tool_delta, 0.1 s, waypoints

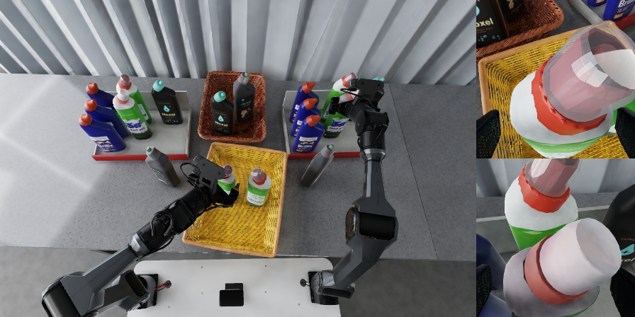R 365 714 549, 8 63 77, 99 2 -12, 91. L -41 734 286, 37 66 66, 87 1 -50, 91. Camera 926, 1 90 44, 100 -1 0

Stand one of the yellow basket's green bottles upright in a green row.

R489499484500496501501 L505503507499502499496
